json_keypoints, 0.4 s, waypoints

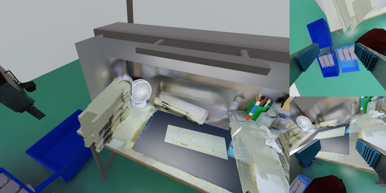R 207 -380 116, 93 1 -36, -11 -95 -31, 74. L 404 376 339, 30 -3 -95, -64 -75 -18, 74. Base. Head 0 37. Camera 53 -1 656, 80 0 -60, 0 -100 0
{"right": {"points": [95.0, -381.1, 159.1, 212.1, -335.6, 130.3, 201.9, -424.5, 101.6]}, "left": {"points": [368.3, 379.0, 453.1, 373.7, 340.7, 330.2, 434.1, 410.8, 346.9]}, "base": [0.0, 0.0, 0.000], "head": [0.000, 0.653]}

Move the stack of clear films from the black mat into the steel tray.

{"right": {"points": [95.2, -381.2, 159.5, 212.3, -335.8, 130.9, 202.0, -424.7, 102.1]}, "left": {"points": [368.2, 379.3, 452.8, 373.5, 341.1, 329.9, 433.9, 411.2, 346.6]}, "base": [19.1, -6.3, 0.042]}
